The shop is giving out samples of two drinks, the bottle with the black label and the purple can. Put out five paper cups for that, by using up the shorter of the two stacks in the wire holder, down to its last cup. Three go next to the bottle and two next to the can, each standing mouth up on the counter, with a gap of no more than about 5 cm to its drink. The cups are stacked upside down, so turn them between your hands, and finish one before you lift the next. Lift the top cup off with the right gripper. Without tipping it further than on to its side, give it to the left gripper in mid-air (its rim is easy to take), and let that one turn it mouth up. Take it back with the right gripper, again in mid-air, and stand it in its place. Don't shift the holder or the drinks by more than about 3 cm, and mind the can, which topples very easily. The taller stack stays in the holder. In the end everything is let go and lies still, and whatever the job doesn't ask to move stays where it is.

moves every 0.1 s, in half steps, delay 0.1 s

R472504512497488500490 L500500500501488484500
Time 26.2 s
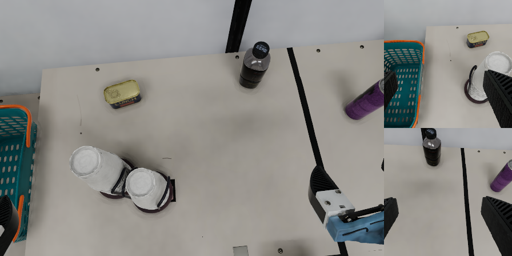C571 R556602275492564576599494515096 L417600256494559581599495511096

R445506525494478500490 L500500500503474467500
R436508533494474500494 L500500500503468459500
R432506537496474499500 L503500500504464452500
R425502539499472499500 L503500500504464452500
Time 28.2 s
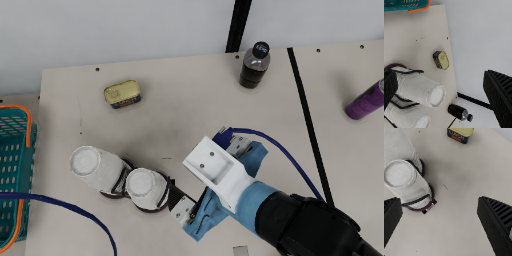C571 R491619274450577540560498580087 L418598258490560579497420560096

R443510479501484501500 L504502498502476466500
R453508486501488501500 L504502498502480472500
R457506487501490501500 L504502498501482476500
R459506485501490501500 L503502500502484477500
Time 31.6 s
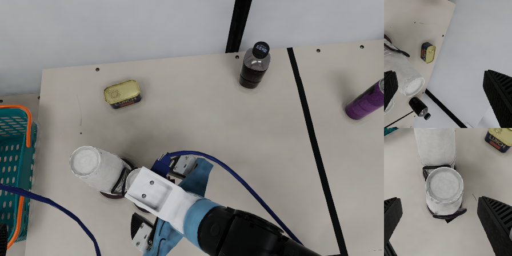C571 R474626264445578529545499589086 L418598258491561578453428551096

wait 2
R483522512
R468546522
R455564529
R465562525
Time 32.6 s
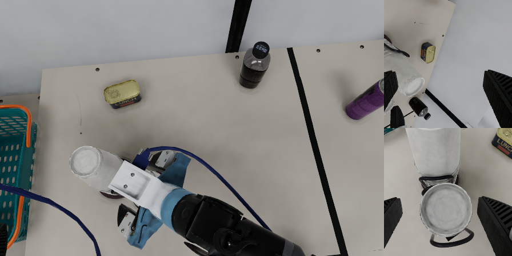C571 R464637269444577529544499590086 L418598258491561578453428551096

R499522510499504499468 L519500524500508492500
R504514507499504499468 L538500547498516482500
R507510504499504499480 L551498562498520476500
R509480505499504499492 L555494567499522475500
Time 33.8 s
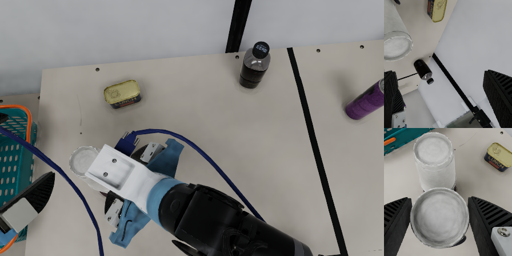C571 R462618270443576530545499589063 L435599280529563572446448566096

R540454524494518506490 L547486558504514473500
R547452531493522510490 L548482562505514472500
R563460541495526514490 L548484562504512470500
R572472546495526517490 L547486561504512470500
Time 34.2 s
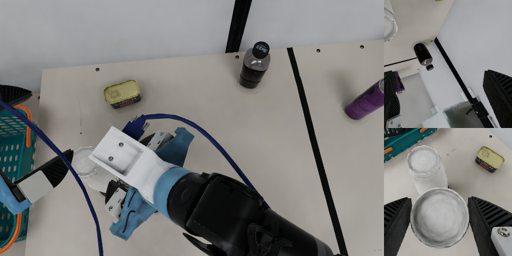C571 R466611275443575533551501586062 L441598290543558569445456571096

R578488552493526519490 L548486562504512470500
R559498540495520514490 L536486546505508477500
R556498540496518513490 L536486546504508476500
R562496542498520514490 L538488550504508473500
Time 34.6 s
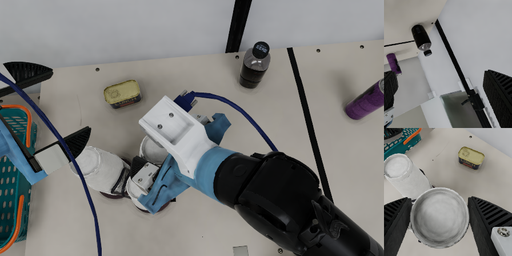C571 R477609283441571538562509578062 L447598299555551566443465574096

R573496551498522517490 L545490560504510470500
R556496540499516513490 L535490544502506477500
R556496540499516513490 L539492543502506477500
R562496542499518516490 L546494547502508474500
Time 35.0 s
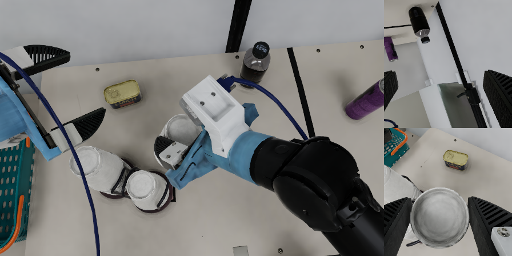C571 R486608291440568543569515571062 L452598307564543563442473577096

R572496549498522517490 L555498555501510470500
R556494537499518513490 L542498543501508476500
R555494535499518513490 L553500531502510480500
R562496540498520514490 L567504522504514482500
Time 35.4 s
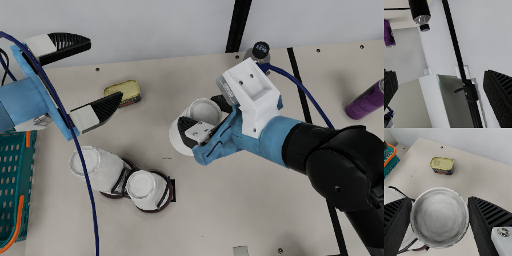C571 R496608299440564549575521563062 L459600315572535559443482580096

R572496549498522517490 L584508522502516480500
R556496537499516513490 L564506517501512484500
R546496530499516513490 L565502498501514490500
R543498527498518514490 L570498478503516494500
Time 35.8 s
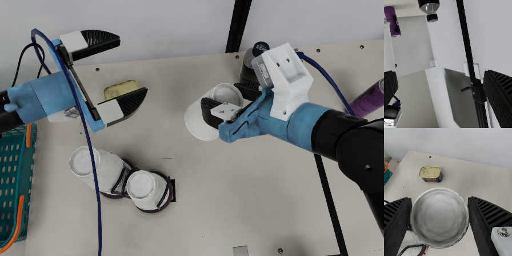C571 R506607307441560555579528555062 L470603318580529553448487585096

R546500530498522517490 L584498467504520496500
R539500523499518513490 L569498471503516497500
R529498516499518513490 L566504469501516499500
R523496511498520514490 L570508464500518497500
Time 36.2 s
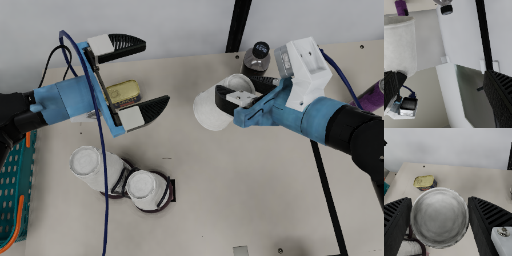C571 R512607312443556560582534546062 L481604315585527546456486589096

R521496509498522517490 L575510459500520497500
R520498508496520516490 L564508464500516497500
R514498502499514510490 L556512473500514497500
R510498498497508506490 L550514482499512499500
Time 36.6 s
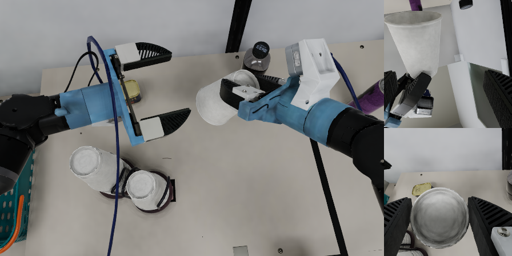C571 R515607314445553564583540538062 L491605310589526538465485593096

R507496496 L546514486499510499500
R506498497 L541510489500510497500
R506498497 L532502492500508497500
R506498497 L527498492501506496500
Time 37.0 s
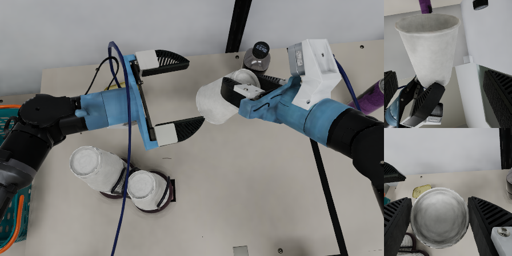C571 R515607314445553565583542536062 L498609308591527532471486595096

R504498496 L525496491500506497500
R507498496 L524496490501506499500
R504498496 L524496490501506499500
R504498496 L524498490
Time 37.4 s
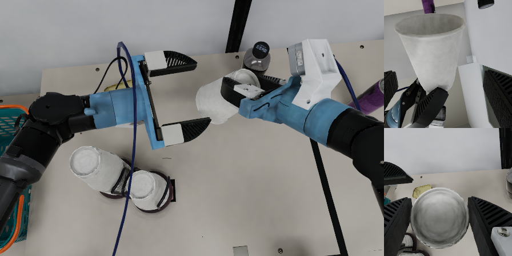C571 R515607314445553565583542536062 L501610308592526530473486595096

R504498496 L520498491
R504498496 L513496493
R504498496 L507492496
R504500496 L506490497
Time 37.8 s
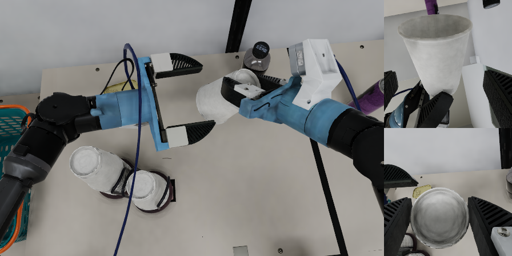C571 R515606314445553565583542536062 L503611307592526528475486596096

R503500497 L506490497
R503502497 L506490497
R501504499 L506492497
R501504499 L506492497
R501504499 L504492496
R501504499 L504492496
R501504499 L504492496
R500504497 L504494496
L504492496
L503492497
L503494497
L504494496
L504494496
L503494497
L503494497
L504494496
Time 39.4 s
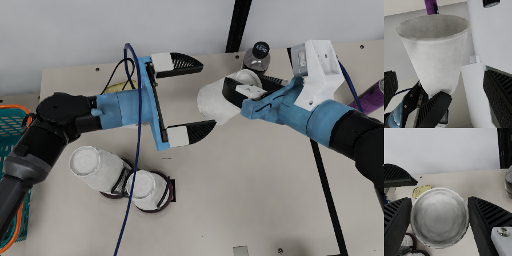C571 R516606314446553565584542535062 L503611307592526528475486596096

L503494497
L503494497
L503494497
L503492497
L503494497
L503494497
R499498504 L530500504
R497498509 L557506513
R497498509 L577512518
R497496509 L583516521
R497498509 L568514518
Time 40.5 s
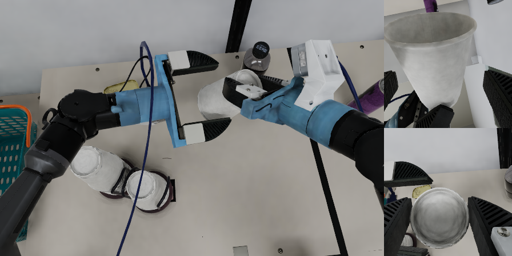C571 R516606314446553566584542535062 L512612309592526528475484596096

R499498507 L554508516
R497498506 L530502509497500497468
R497498506 L513496504497500497468
R497498509 L503496500499500499480
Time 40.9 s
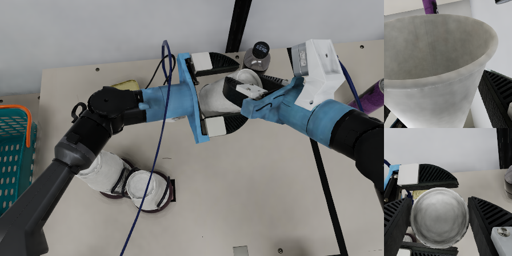C571 R516606314446552566584542535062 L521615311593526527476485596079

R494502503 L500494503499498499490
R494502503 L499496504499498499491
R494502503 L499496504499498499491
R494502503500498500524 L499496504
R494502503500498500524 L499496504
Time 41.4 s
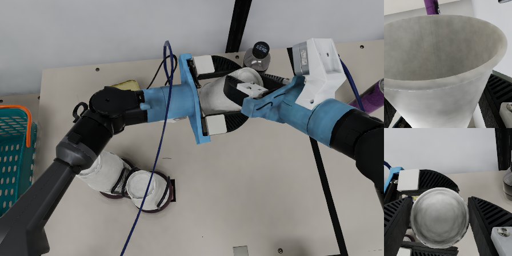C571 R517606314447552566584542535065 L521615311593526527476485596074

R494502503500498500517 L499496504
R494502503 L499494501
R494502503 L497494500
R496502504 L497494500
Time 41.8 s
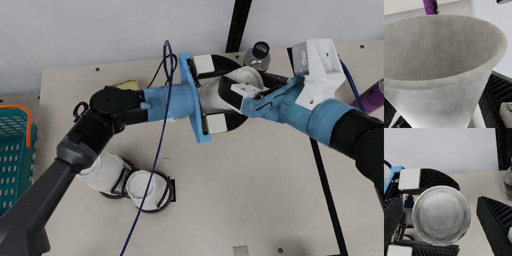C571 R516606314446552566584542535085 L521615312593526527476485596074

R496502504 L499496499
R512486484 L499496499
R529470464 L499496499
R540458450 L497496500
R532460458 L497496500
R525462468504500498475 L499496499544508512490
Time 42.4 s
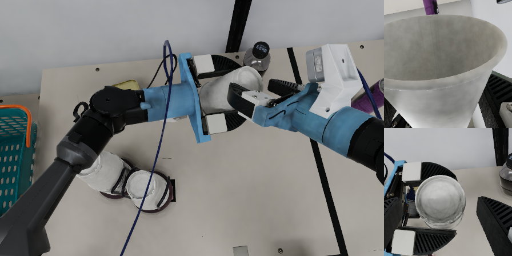C571 R520603309446553565584542535085 L521615312593526527476485596074

R522464474504502496475 L499496499590518525490
R521464481505506491468 L499496499625528537490
R520466488505508489481 L499498499638530540490
R515470495505510486490 L499496499641532540490
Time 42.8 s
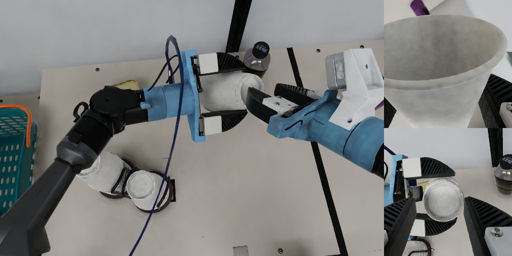C571 R524598305448554567585539535050 L521615311592525529490443581074

R510476498505510486500 L499498499642532542490
R510478501505510486500 L499498499642532542490
R509478503507510487500 L498498496642532542490
R509476505507512487500 L500498497642532542490
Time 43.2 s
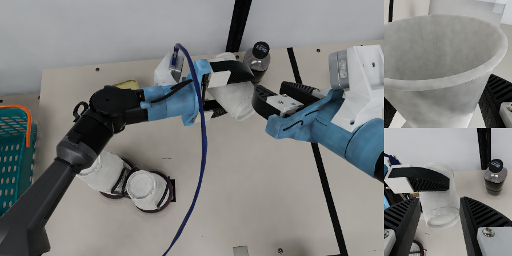C571 R525595304456556570590531531044 L521615310593522530518403517074

R507476507507512487500 L500498497642532542490
R509476508505512486500 L499498499642532542490
R507480510505512486500 L499498499644532543490
R506484511504510484500 L500498497644532543490
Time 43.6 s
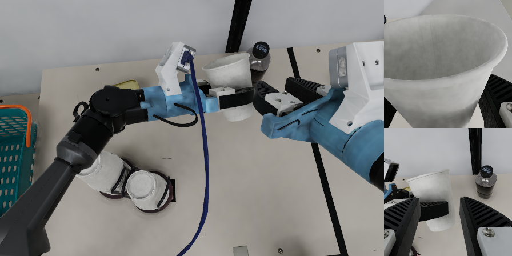C571 R526591304464557574593523527044 L521616310593521529534426442074

R506486511504512484500 L499498499644532543490
R504490510503508489500 L500498497598522530490
R504494510503506494500 L498496496554512516490
R503498508 L498496496517504505490
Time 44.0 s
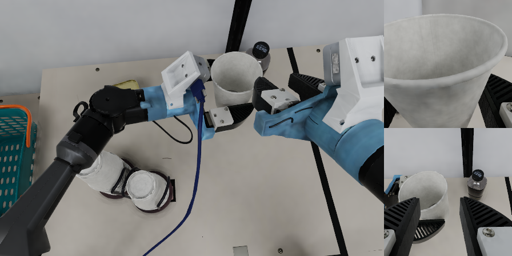C571 R526589305472558576596516524044 L521618311594520527530487406074

R502500507 L498496496506502503490
R499500507 L498496496
R499500507 L498496496
R499500507 L498496496
R499500507 L500496497
R499500507 L500496497
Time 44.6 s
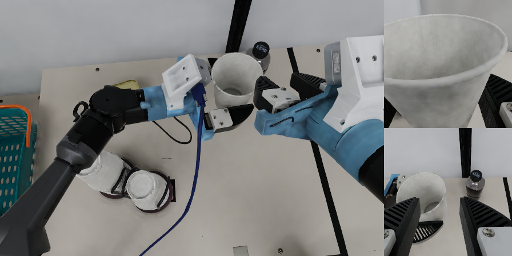C571 R527589305472558577596515523044 L521618311594521527530491405074

R499500507 L500494497
R499498504 L500494497
R500496503 L500494497
R499496501 L500494497
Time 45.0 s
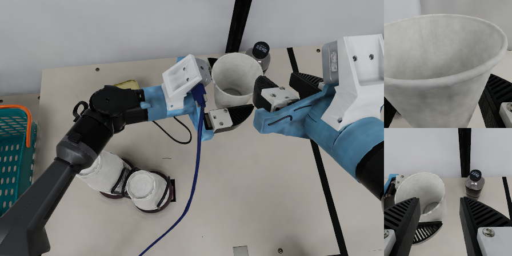C571 R527590305473558577596515523044 L521618311594521527529492405074

R499496501 L500494497
R499496501 L500494497
R500496503 L500494497
R500496503 L500496497
R500496503 L500496497
R500496503 L500498497
R500496503
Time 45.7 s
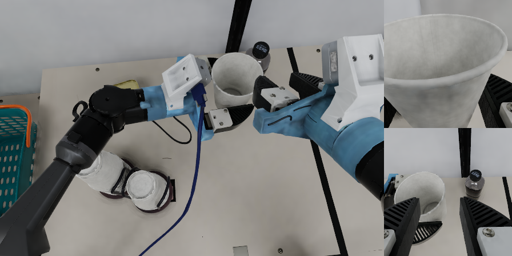C571 R526590306473558577596515523044 L521618311594521527530492405074

R499496501
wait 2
R493518521494500500500
R487538540489498497500
R482554554483498498500
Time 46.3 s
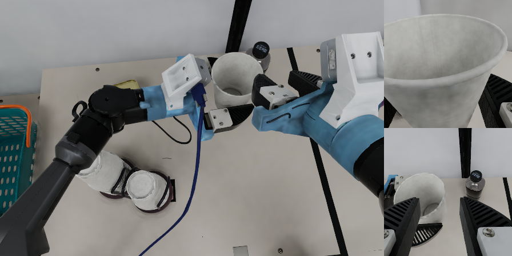C571 R526591307473559576596515522044 L520617311594521527530492405074

R480560556482496496500
R483552547482496496500
R487540540484496496500
R491528527489496497500
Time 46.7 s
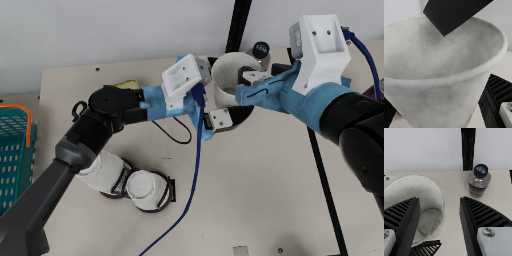C571 R523601317473567569596516522044 L520617311594521527530492405074

R495522514493498499500
R499512504496498499460
R501506499499498499460
R503502497499498499468
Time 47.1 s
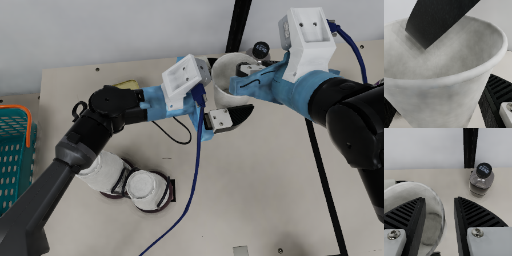C571 R521604320473569567596516522022 L520618311594521527530492405074

R503502497499498499488
R500502497499500501492
R501502496499500501492
R501502496499500501492
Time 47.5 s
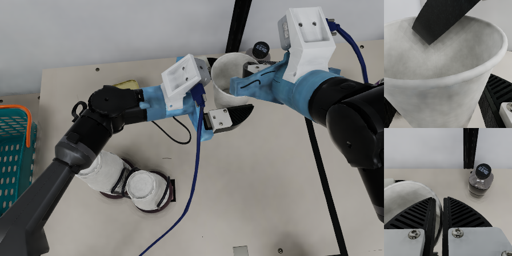C571 R522604320474569567596514523008 L520617311594521527530492405074

L501498499501500499522
L501500499500500500522
R500502497499502501494 L503498497501500499515
R503502497499502501494
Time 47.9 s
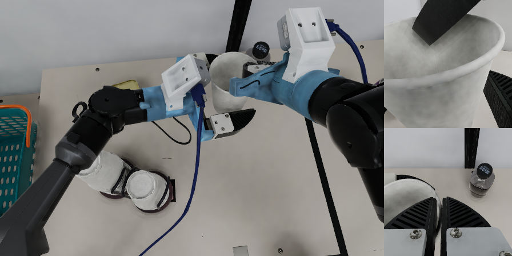C571 R521604320473569567596515524006 L520618310594521527530492405093

R503502497499502501494
hold
hold
L472494495
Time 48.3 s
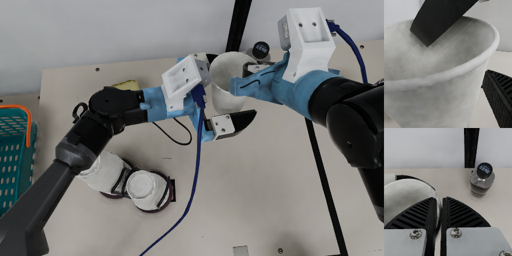C571 R521604320473569567596515523006 L521617310594520527529492405094

L443488487
L429484482
L416480486
L412480488500498500500
